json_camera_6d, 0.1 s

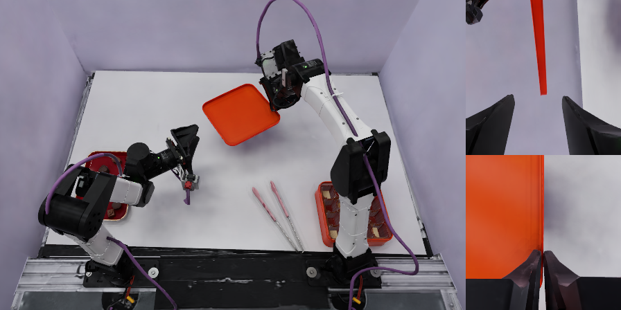R 123 -148 986, -25 2 97, 86 -45 23, 2. L -108 -57 953, 86 -42 28, -2 53 85, 50. Camera 951, 0 -52 -86
{"right": {"position": [0.123, -0.148, 0.986], "rotation": [-0.442, -0.891, -0.099, 0.861, -0.453, 0.233], "gripper": 0.002}, "left": {"position": [-0.108, -0.057, 0.953], "rotation": [0.507, 0.734, -0.452, -0.016, 0.532, 0.846], "gripper": 0.050}}

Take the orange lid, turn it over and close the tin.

{"right": {"position": [0.122, -0.150, 0.982], "rotation": [-0.440, -0.891, -0.112, 0.860, -0.454, 0.233], "gripper": 0.000}, "left": {"position": [-0.107, -0.058, 0.952], "rotation": [0.510, 0.734, -0.448, -0.013, 0.528, 0.849], "gripper": 0.050}}
